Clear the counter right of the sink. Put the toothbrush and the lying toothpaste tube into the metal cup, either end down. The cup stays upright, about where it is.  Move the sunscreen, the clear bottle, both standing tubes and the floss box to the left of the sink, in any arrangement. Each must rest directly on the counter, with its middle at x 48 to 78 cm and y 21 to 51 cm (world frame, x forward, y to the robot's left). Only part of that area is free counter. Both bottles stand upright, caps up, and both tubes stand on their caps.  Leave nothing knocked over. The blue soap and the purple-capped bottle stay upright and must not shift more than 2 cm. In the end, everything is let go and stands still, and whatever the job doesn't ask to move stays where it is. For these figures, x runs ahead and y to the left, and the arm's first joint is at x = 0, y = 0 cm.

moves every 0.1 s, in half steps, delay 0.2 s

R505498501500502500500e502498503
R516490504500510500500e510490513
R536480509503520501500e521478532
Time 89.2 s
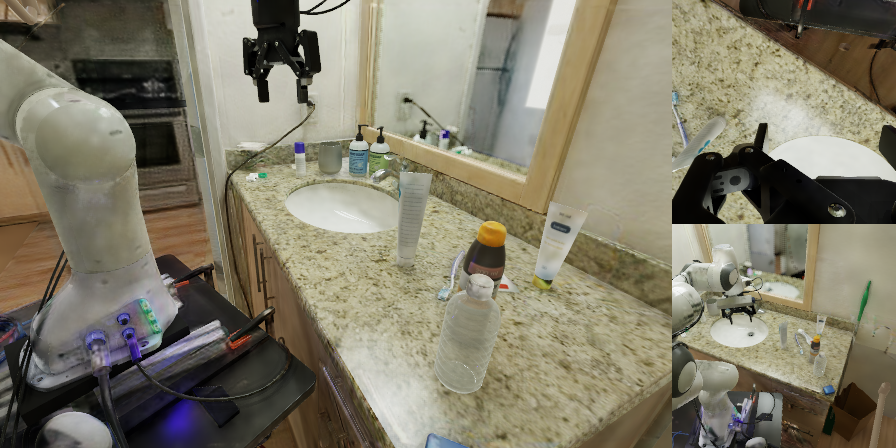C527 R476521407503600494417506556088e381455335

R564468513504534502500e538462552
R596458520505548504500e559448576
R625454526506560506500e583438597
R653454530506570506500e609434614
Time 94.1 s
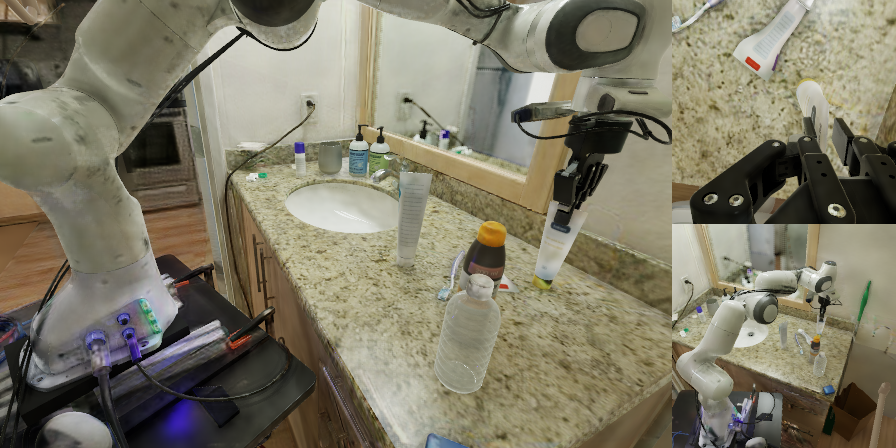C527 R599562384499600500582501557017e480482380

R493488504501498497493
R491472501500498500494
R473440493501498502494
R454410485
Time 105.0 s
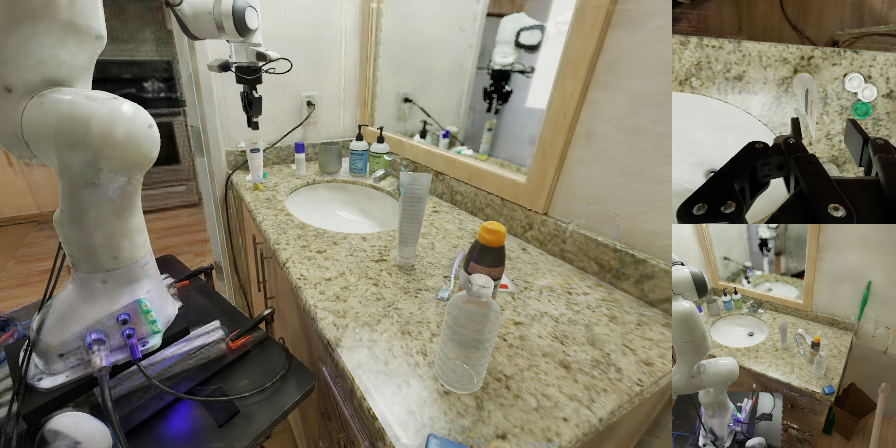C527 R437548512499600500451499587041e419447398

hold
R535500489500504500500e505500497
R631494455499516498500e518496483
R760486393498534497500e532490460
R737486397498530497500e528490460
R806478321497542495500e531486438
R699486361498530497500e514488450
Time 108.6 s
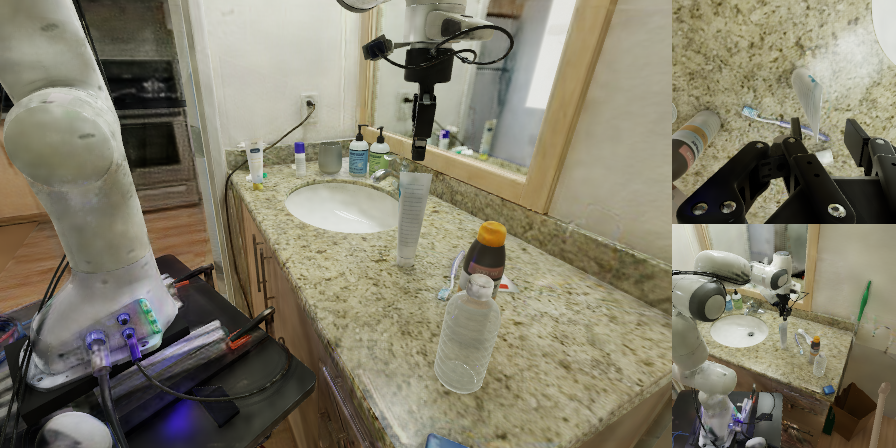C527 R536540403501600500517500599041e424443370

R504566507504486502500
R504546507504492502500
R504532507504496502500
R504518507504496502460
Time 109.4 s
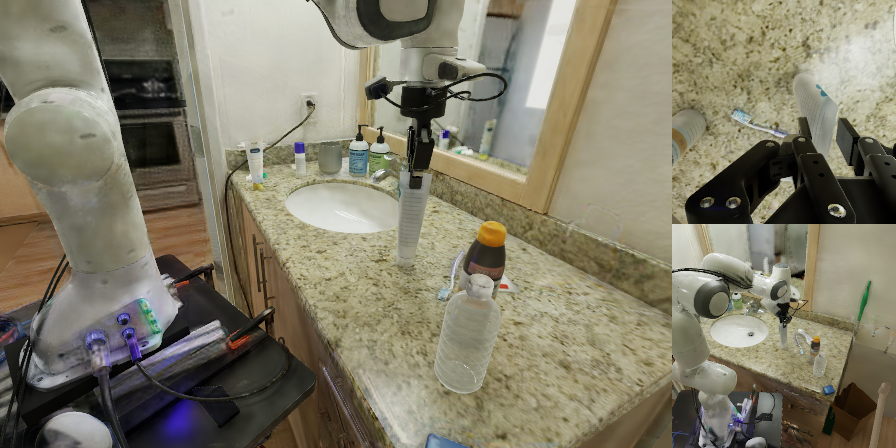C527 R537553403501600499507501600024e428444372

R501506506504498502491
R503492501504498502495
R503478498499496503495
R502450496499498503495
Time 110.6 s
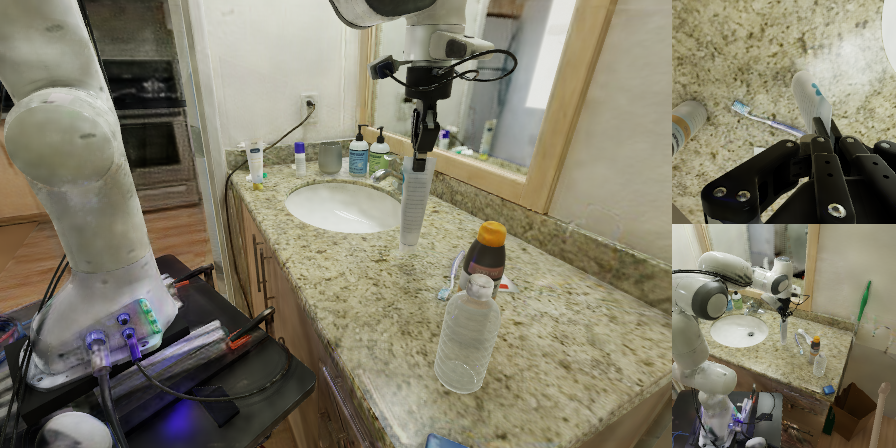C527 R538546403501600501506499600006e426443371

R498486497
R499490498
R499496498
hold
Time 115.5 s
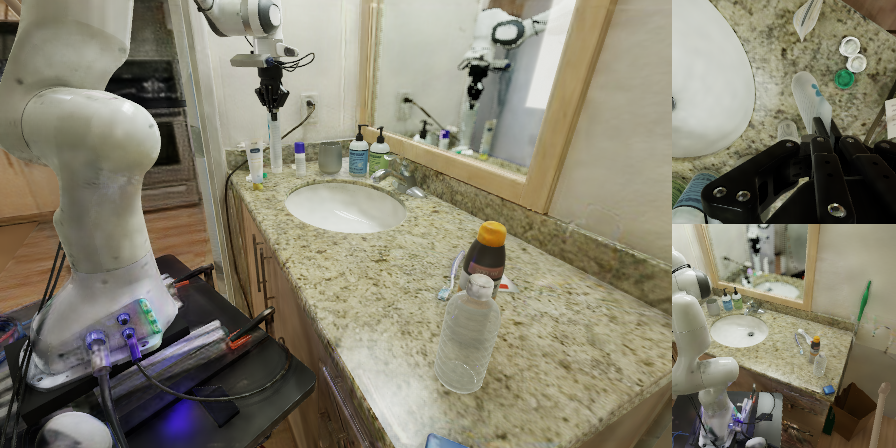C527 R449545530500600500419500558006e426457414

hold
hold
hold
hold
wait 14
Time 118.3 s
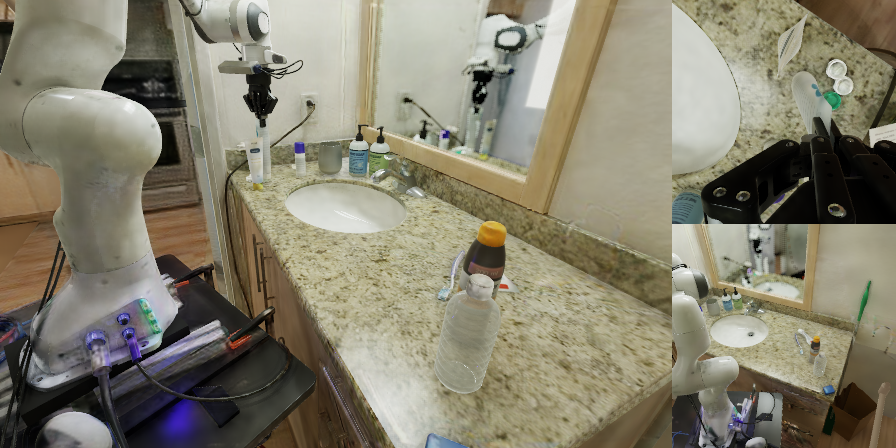C527 R440550528499600499418500557006e423455412

R499512505
R500508507502504496535
R500508507502504496535
R500508507502504496533
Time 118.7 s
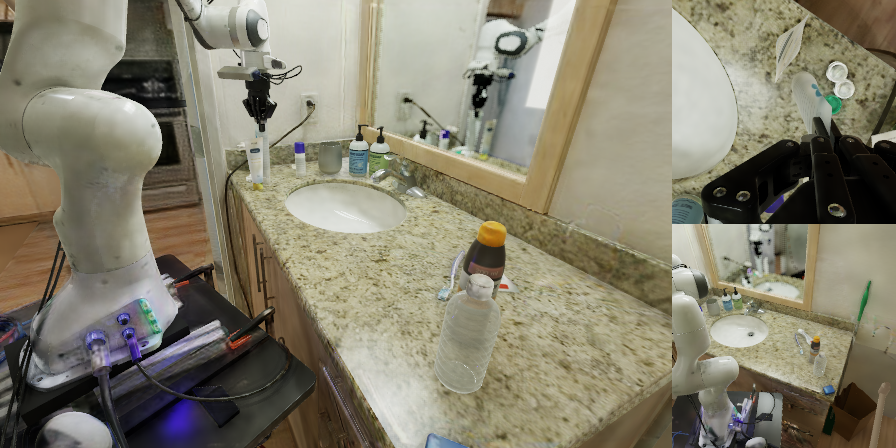C527 R439553527499600500418499557007e423455412

R500506507502504496524
R501484502501504497515
R502460496499504498506
R502434496499502498522
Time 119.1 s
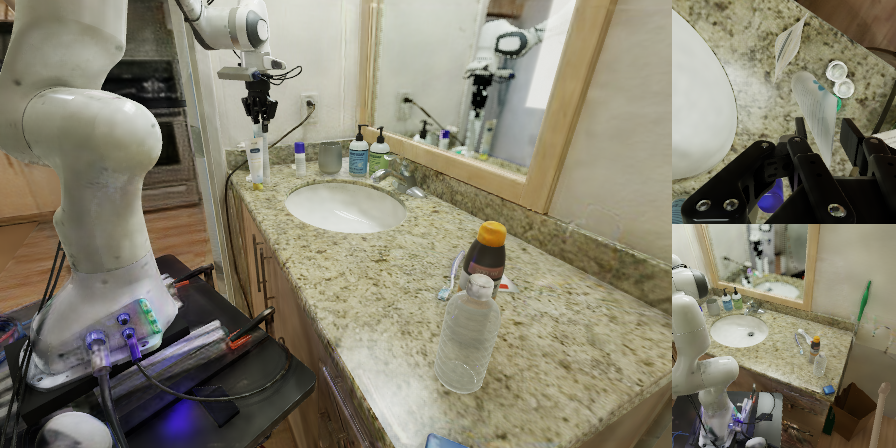C527 R439553527499600500418499557038e423455412

R501414495497502499522
R501430497497502499520
R498454501497502499511
R498482504
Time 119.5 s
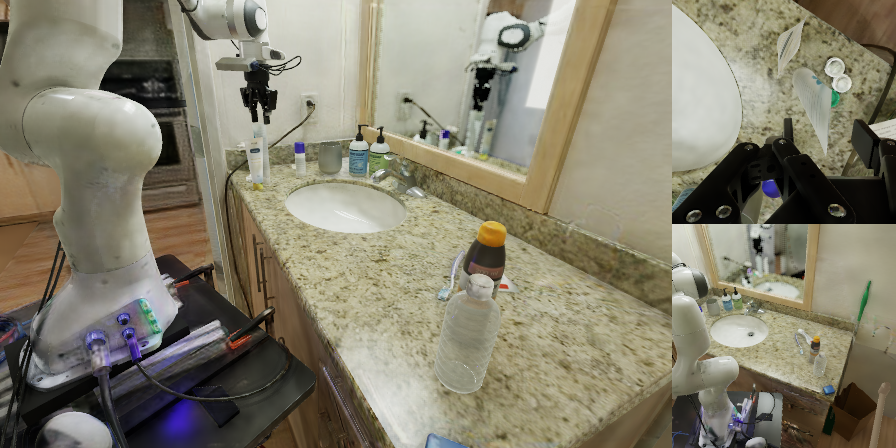C527 R440545527500600501419499558056e422454409

R496498505
R497504506
R497502506
R498502508
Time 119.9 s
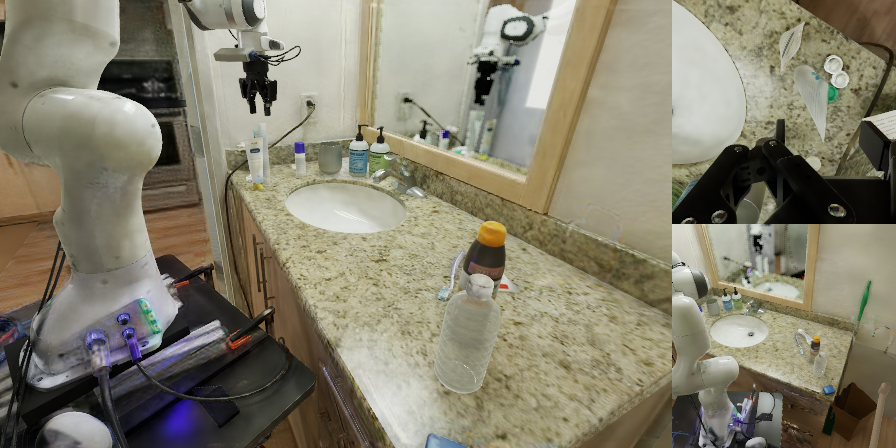C527 R440541526501600502419500558063e422452408

R499502510
R502502511
R502502508
R503502505
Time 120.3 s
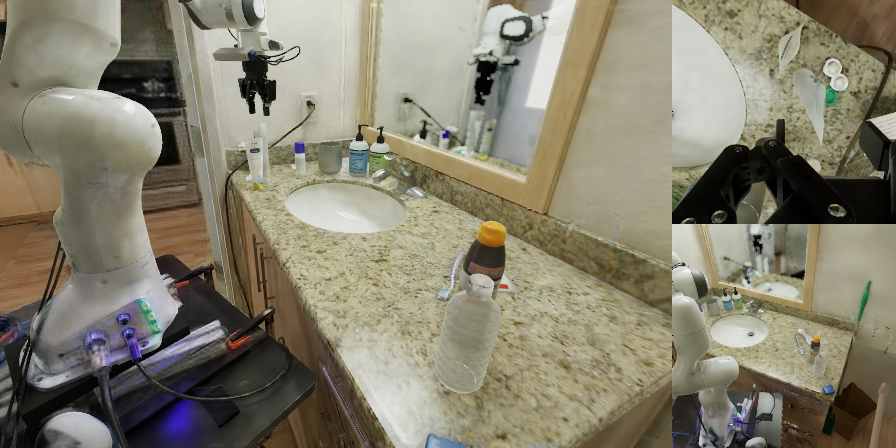C527 R439541526500600500419500559063e422453409

hold
hold
R502498496
R502498496
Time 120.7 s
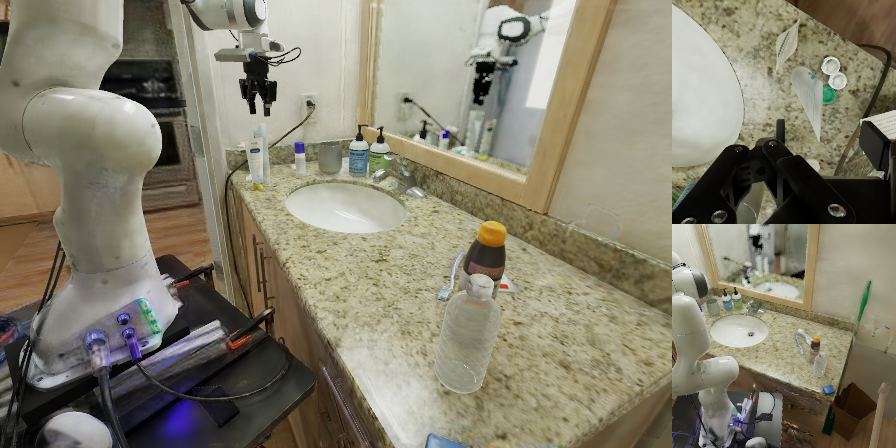C527 R439542528500600500419500559063e422454410

R500498496
R500498496
R500498496
R500498496
R500498496
R500498496
R500498496
R500498496
R500498496
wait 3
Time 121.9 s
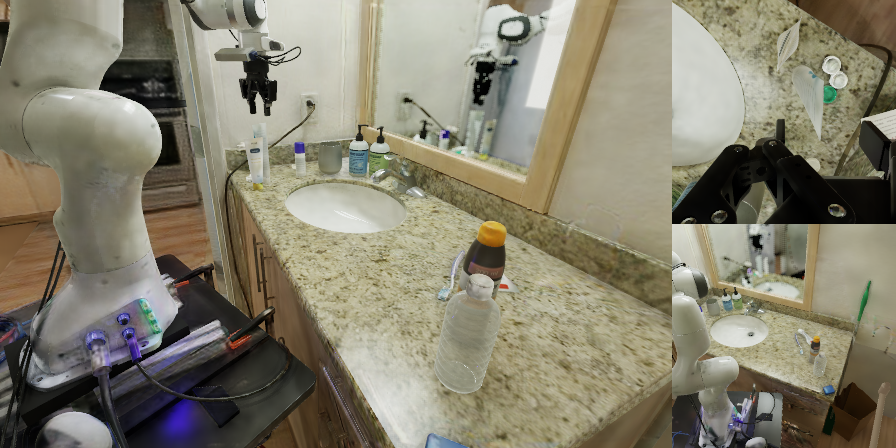C527 R440541527500600500419500559063e422454410

R501504497
R501504497
hold
hold
hold
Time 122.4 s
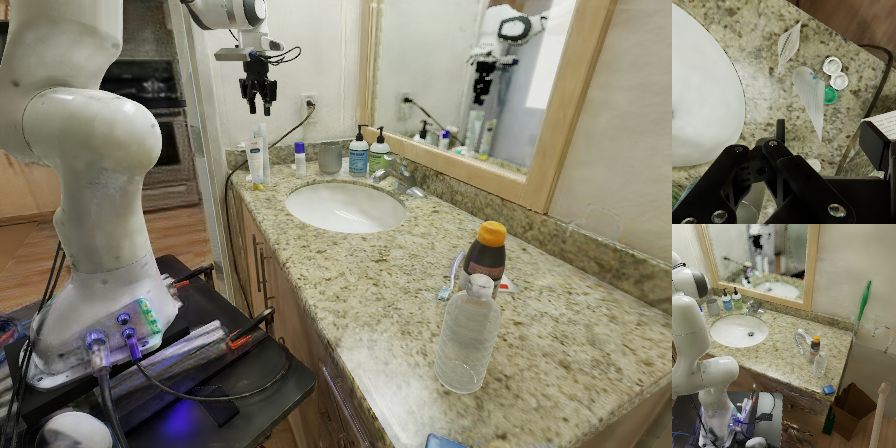C527 R440541527500600500419500559063e422454410

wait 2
R531500493500504500500e507500496
R617502466499518498500e521496485
R739502412498538497500e543490467
R715502419499534498500e538492470
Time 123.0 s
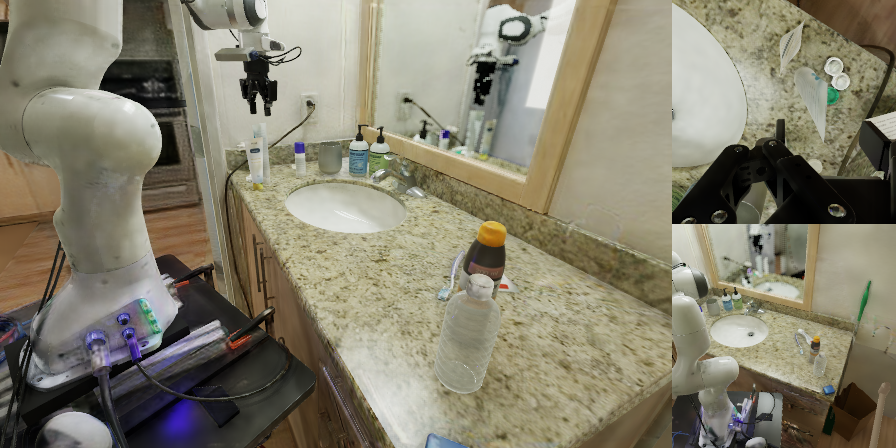C527 R441541526500600499420501560063e423453409

R794500354499548498500e551486449
R696500391500532500500e531490463
R766498305500550500500e540484439
R682498355503536501500e526488454
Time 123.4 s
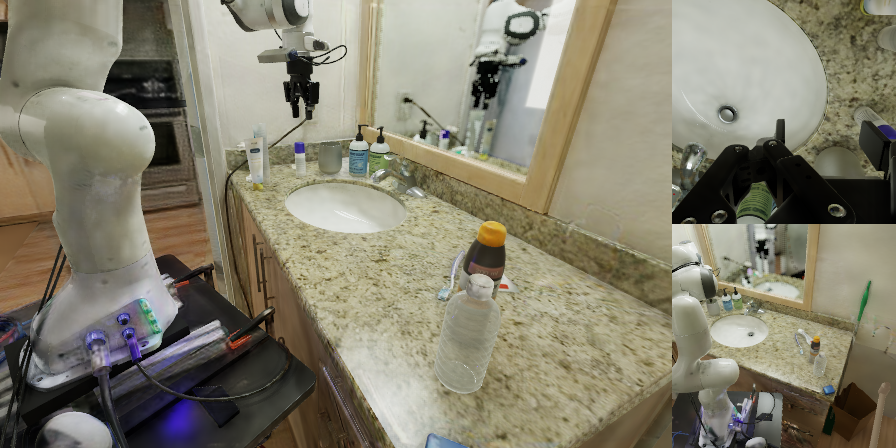C527 R479542511503600497435504576063e430452404

R754496245504556502500e533482427
R674496311505542501500e521486446
R717494195506560503500e524482419
R641496282508542502500e512486442
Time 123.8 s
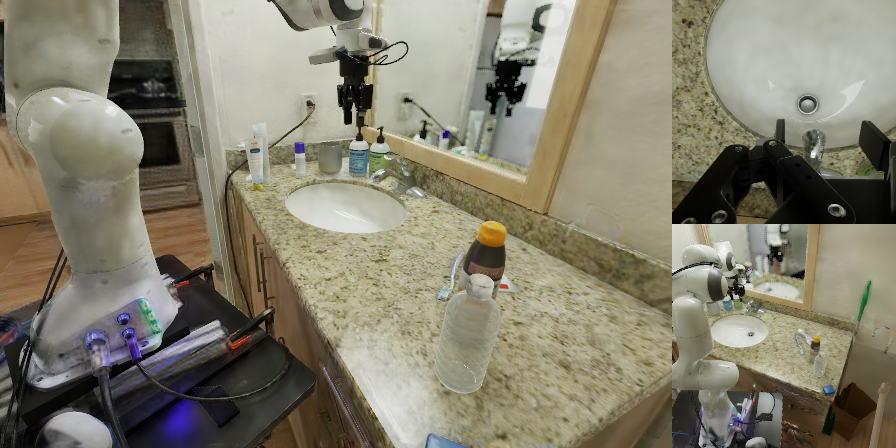C527 R517541480503600494457507590063e436451396

R657494172508560502500e510484419
R597496271507542500500e503488442
R593496175509558499500e496486423
R552498278509540499500e493490446
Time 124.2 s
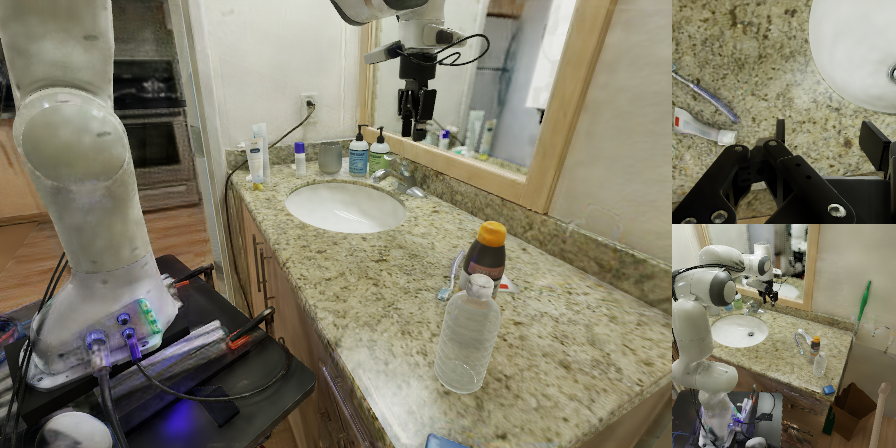C527 R544540435501600493485507599063e439448385

R538498208511552498500e486488434
R510496183512556497500e480488431
R501498262511542498500e481490448
R484496284512536497500e478492455
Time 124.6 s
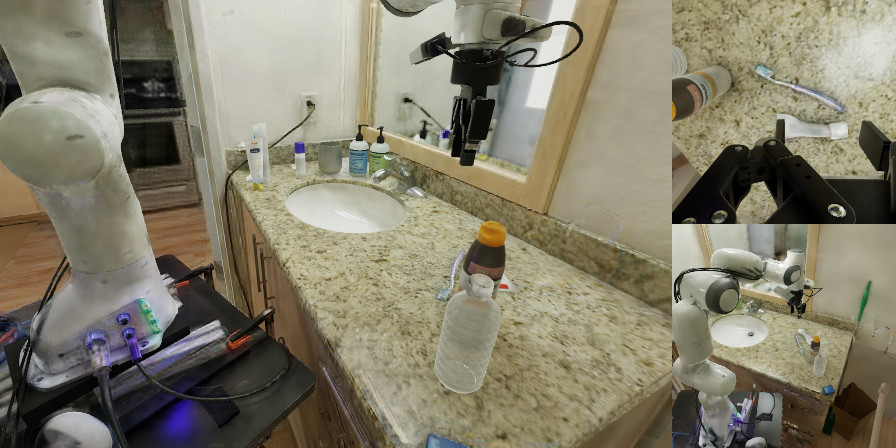C527 R554540389499600494514506599063e438447375

R482498364510524497500e481494472
R491500433507514496500e489496486
R502500480506504494500
R511500510504498495500
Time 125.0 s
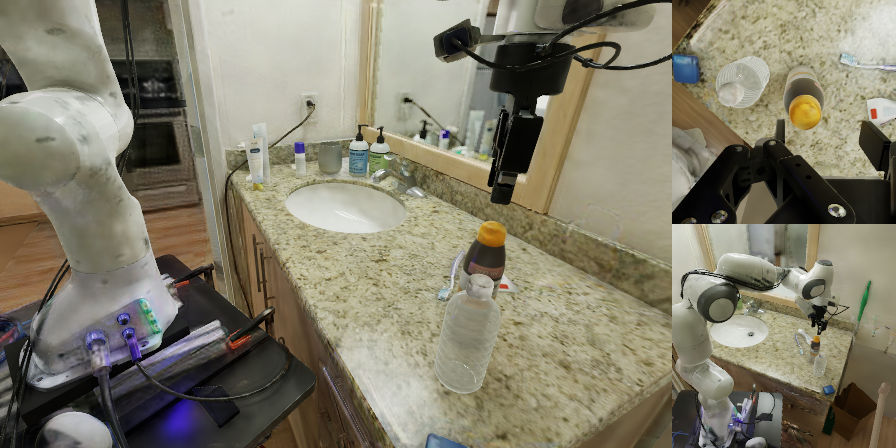C527 R551540353498600498535503594063e436445367

R513500518504496495500
R512498516505498497500
R513498513505498497500
R511498507
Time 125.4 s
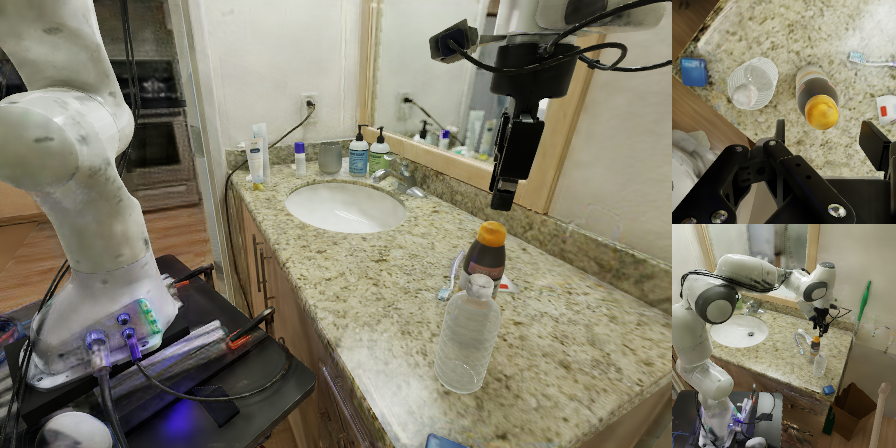C527 R550540351498600498536502593063e435445367

R508498502
R506498499
R504500500
R504500500
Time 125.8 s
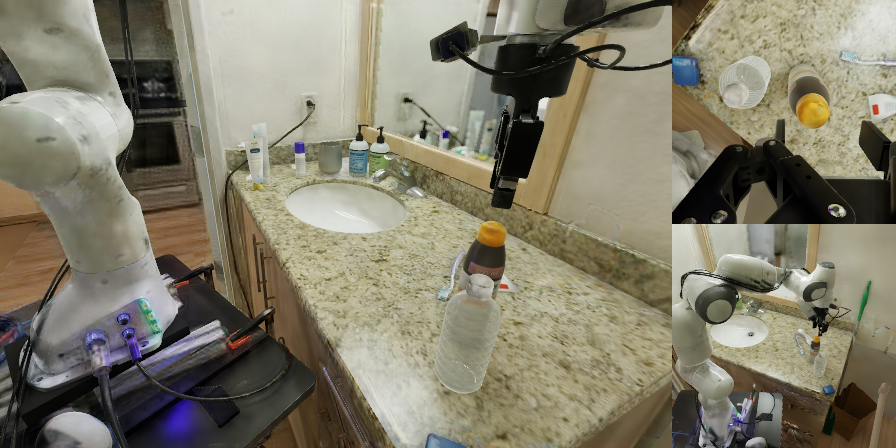C527 R551540352500600500536500593063e435445367

R504500500
R503500498
R503500498
R503500498
R503500498
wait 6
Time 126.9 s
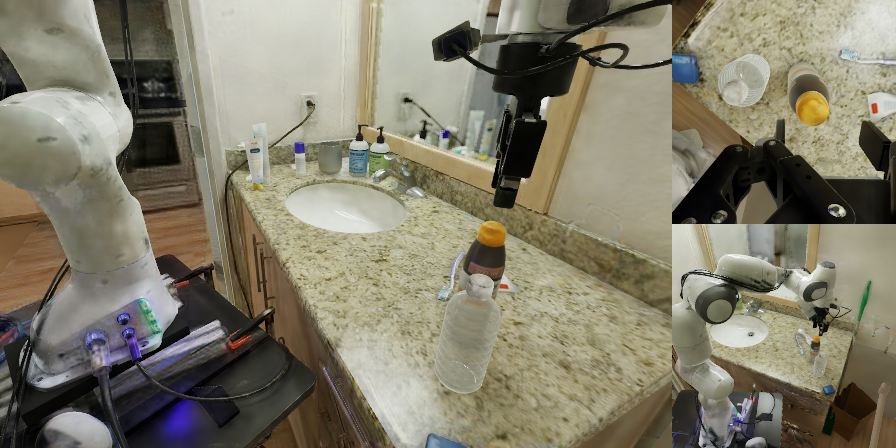C527 R552540352500600501536499593063e435445367

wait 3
R494528501
R489558502502502499500
R488572503
R489576502
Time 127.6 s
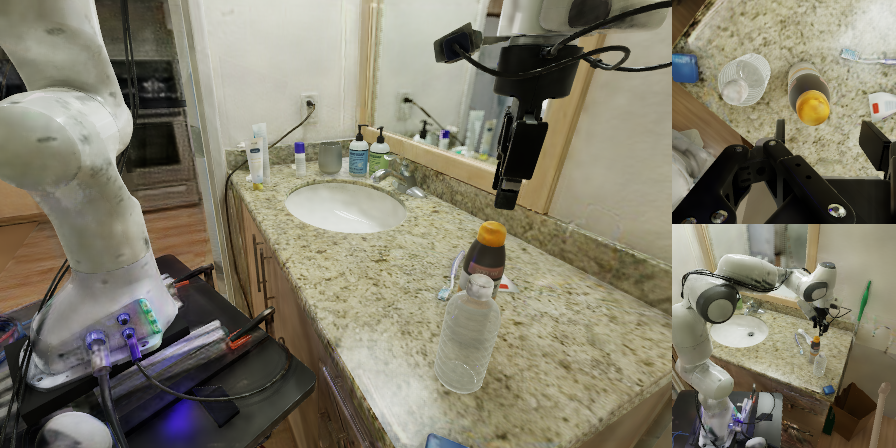C527 R552541352500600500536500593063e436446367

R489566502
R492548502
R494534501
R494520501502500496460
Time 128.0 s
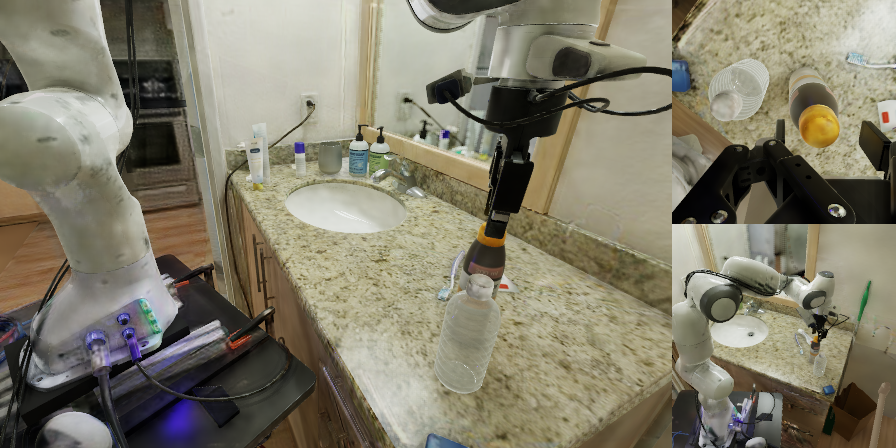C527 R551550352499600501536500593063e438446368

R494512501502500496460
R494508501502500496460
R494506501501500497460
R494508501501500497460
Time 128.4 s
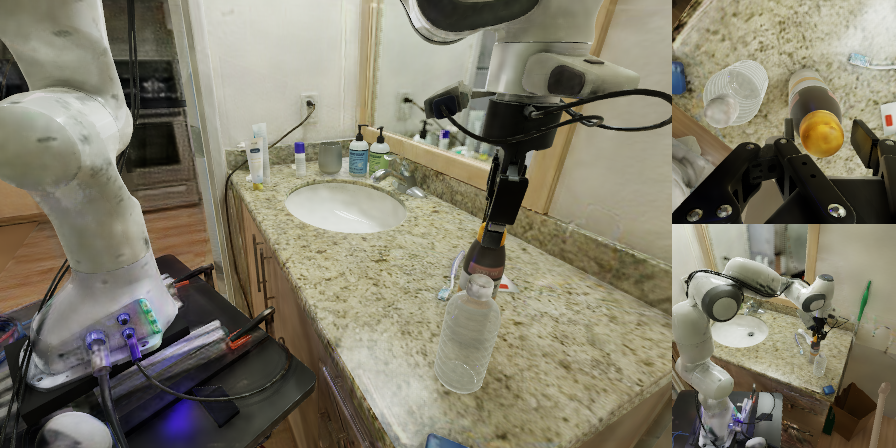C527 R551553352499600501537500593046e439447368

R492508502501500497467
R493492500499498498467
R496478498498498501467
R499450498
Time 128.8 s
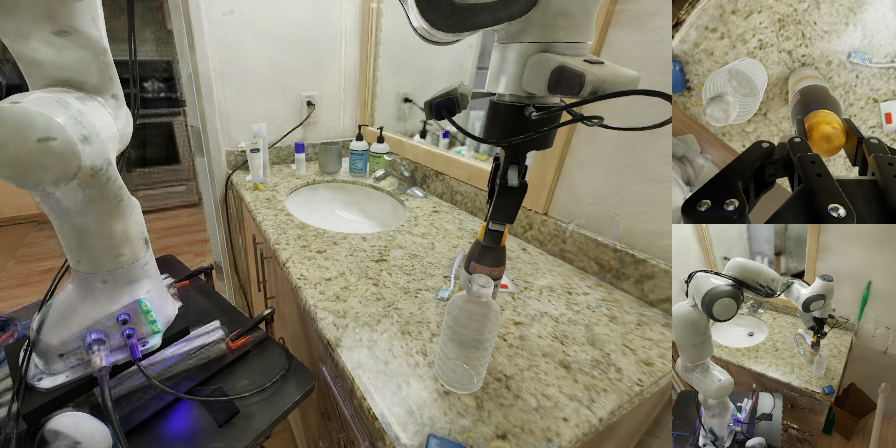C527 R552553352500600501537499593034e439447368

R499422498
R499424498
R496436498
R495456496
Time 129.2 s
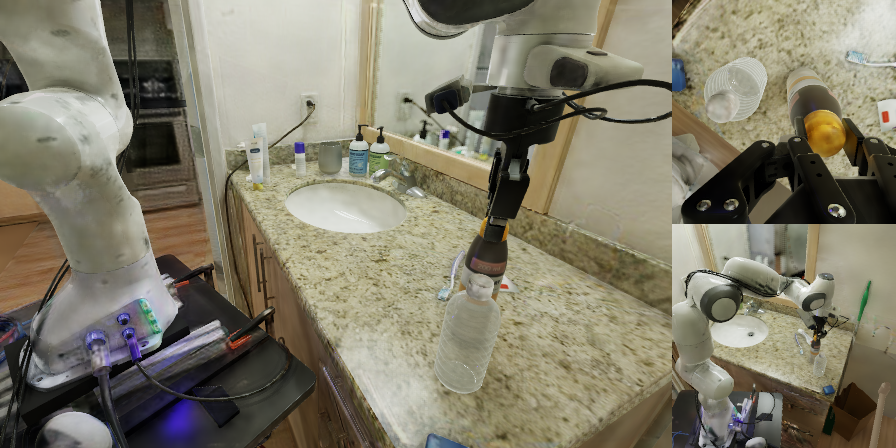C527 R552550352500600502536498593034e438446368

R494472494
R494478494495498503490
R496480493495498503490
R497480495
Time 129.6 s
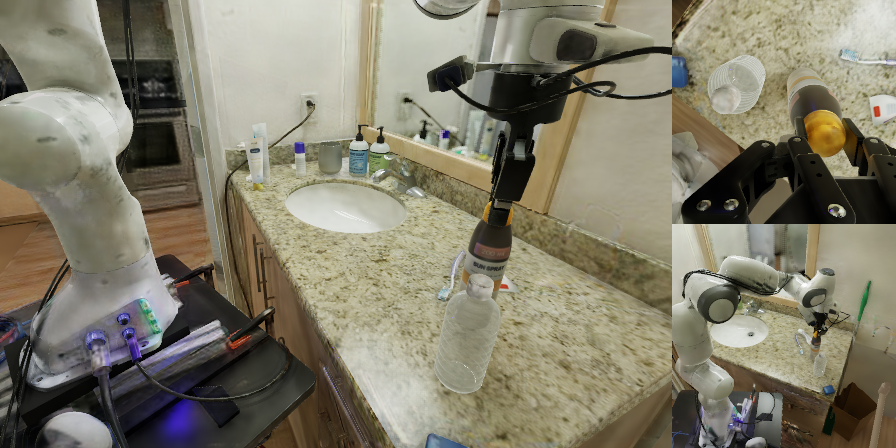C527 R552546352501600502536498593034e437446367

R499484498
R498490501
R499496503
hold
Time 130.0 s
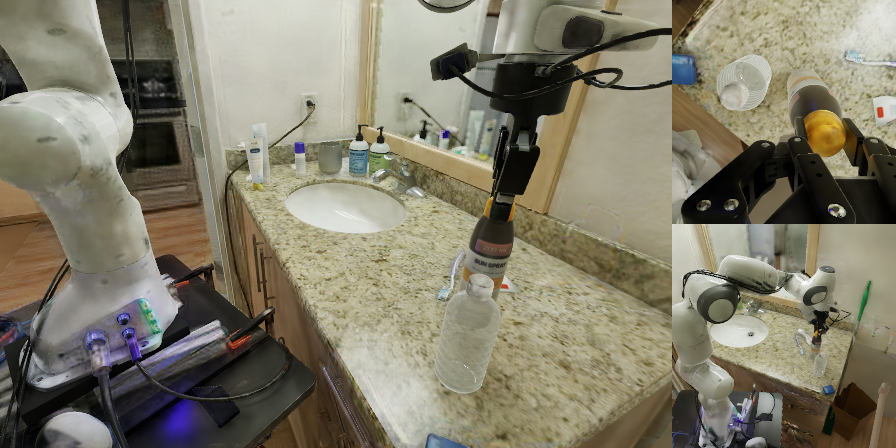C527 R551544351500600500535500594034e436446367

R499502503
hold
hold
hold
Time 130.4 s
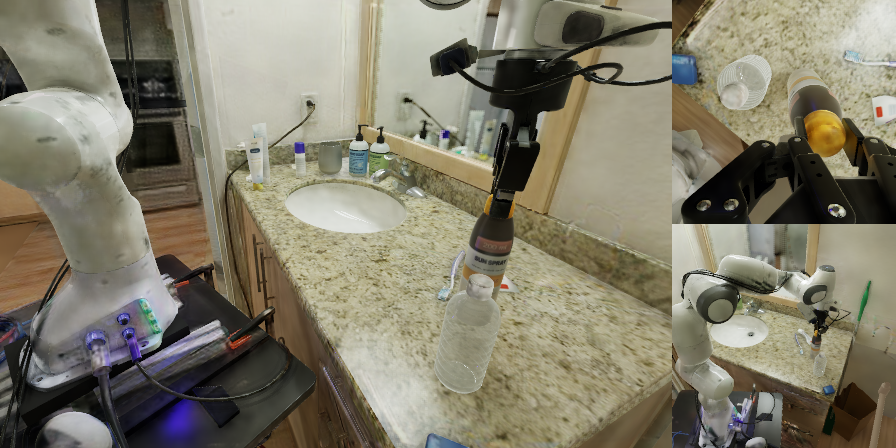C527 R551543352500600500535500594034e436446367

hold
R505502525500494500490e503500505
R517502599498478501490e509502520
R525502711497454499490e517506541
R518504836496428500490e525512569
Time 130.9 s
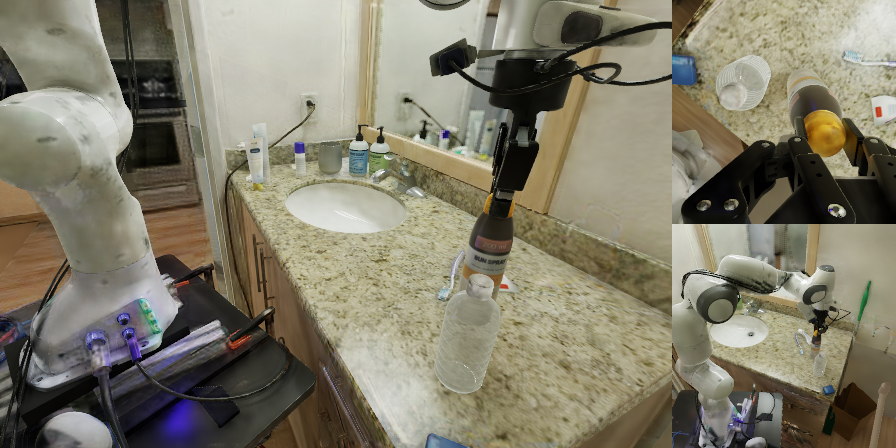C527 R551543353500600500534500594034e436446368

R511504777496440500490e523512558
R477508839494426501490e527516577
R482510717496450500490e524514556
R433512802496430500490e517518576
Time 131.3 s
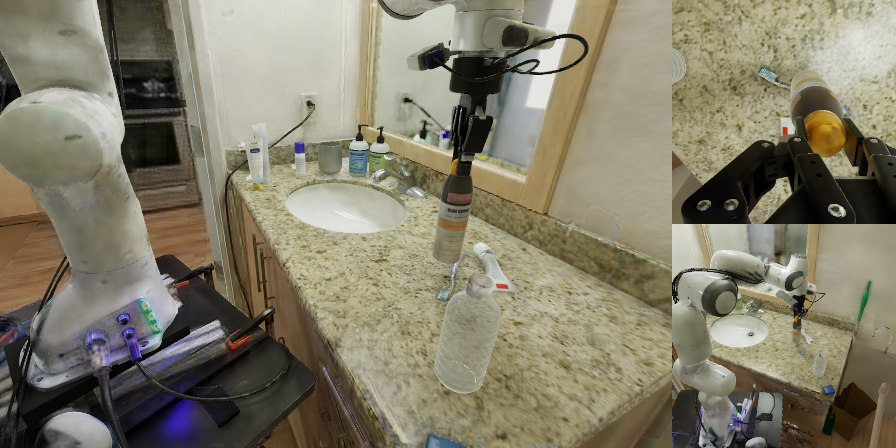C527 R551542396500600499505501600034e436446375

R450510713496448500490e516516558
R376510813497424502490e504520581
R405510724498444501490e506518561
R323510798498424501490e491522582
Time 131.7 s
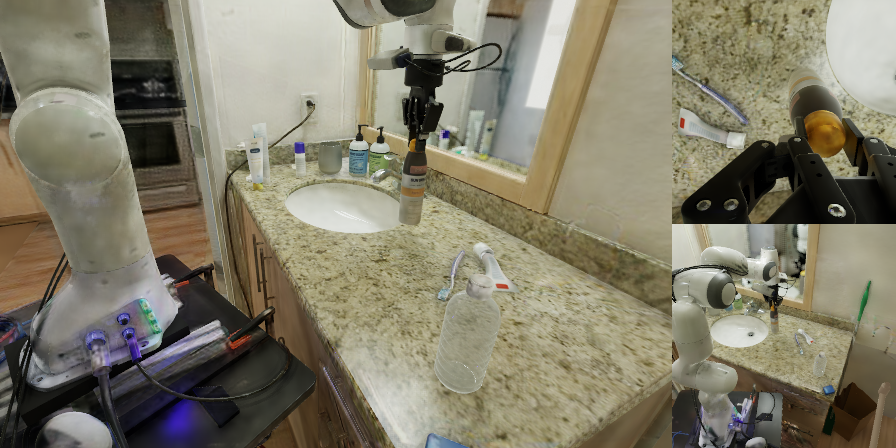C527 R541543438501600498475502597034e437447384

R371510706498444501490e496518563
R290510754499428503490e481522578
R352510674499448503490e490518557
R282510701499434503490e475522568
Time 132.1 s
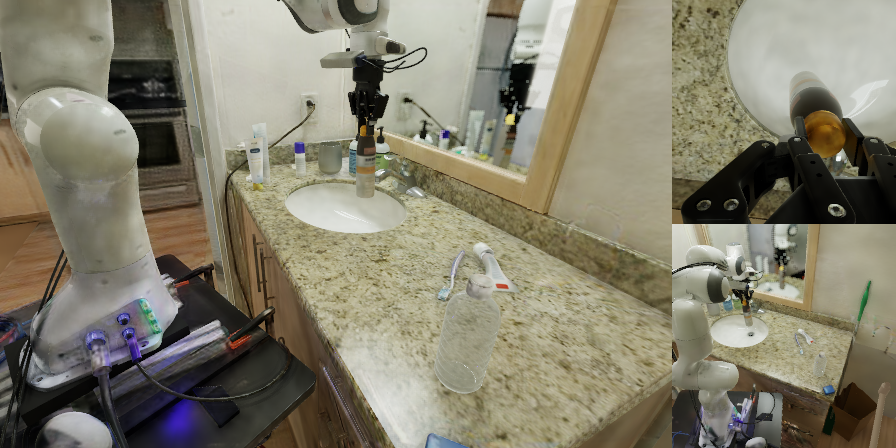C527 R515544478502600498444502583034e434449393

R352510634501454502490e486518550
R302508648501446502490e475520556
R295508633500446504490e472520554
R322506608500454504490e477518548
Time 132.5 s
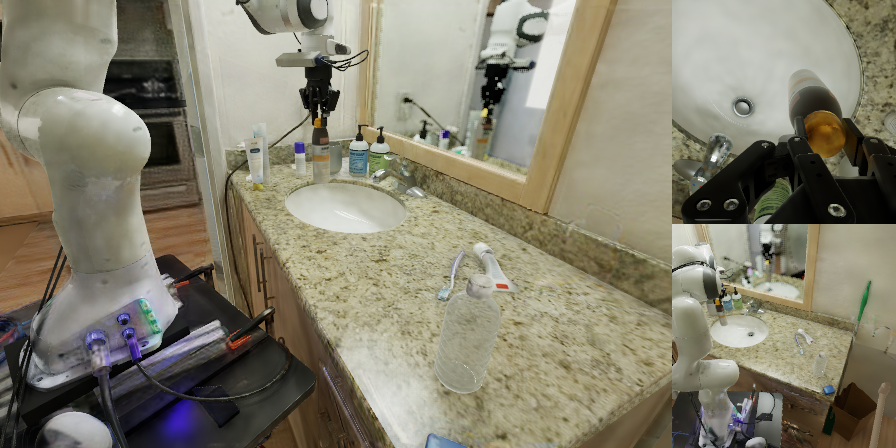C527 R484544505501600499423501564034e430451401

R388508571499468503490e486516536
R460508535499482503490
R510510513498492501490
R523508507
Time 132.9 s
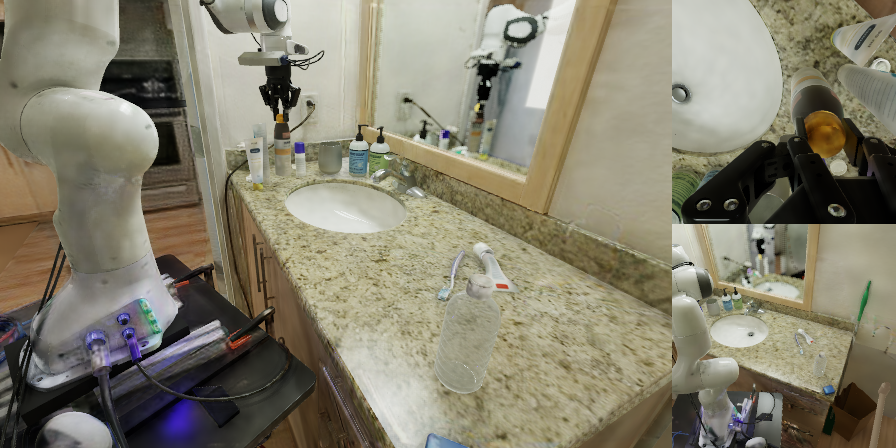C527 R456544519500600500412500547034e425452405

R518508508
R512508509
R508508509
R502506508
